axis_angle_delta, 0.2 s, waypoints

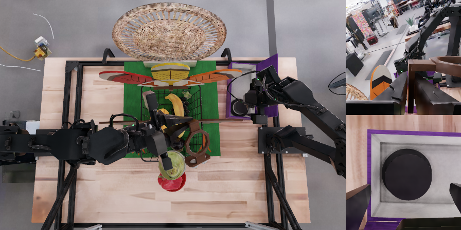R 153 -330 95, 1 24 -97, 100 -3 0, 79. L 44 -41 457, 30 -94 -18, -89 -20 -41, 5. Camera -2 -3 920, 13 -1 -99, 0 -100 1

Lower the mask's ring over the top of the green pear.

right position: 0.0 0.0 0.0; gripper: 8.0
left position: -3.0 0.6 -0.4; rotation: -0.58 0.71 -0.40 8.9; gripper: 0.0
